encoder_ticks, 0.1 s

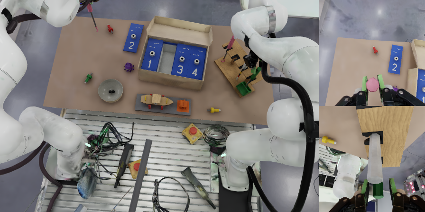R joints 11 -18 -5 -129 -13 86 -23, 343 -430 219, -41 -25 -87, 55 -84 -1, 41. L joints -20 -34 1 -128 22 124 -36, 490 312 396, 54 12 -84, 20 -98 -1, 19. Camera -248 -25 1162, 37 1 -93, 8 -100 1
2172,1847,1990,583,1903,3025,1790,41,1821,1663,2062,590,2301,3457,1637,19

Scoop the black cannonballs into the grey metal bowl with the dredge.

2176,1870,1995,644,1911,2980,1788,40,1821,1663,2062,590,2301,3457,1637,0
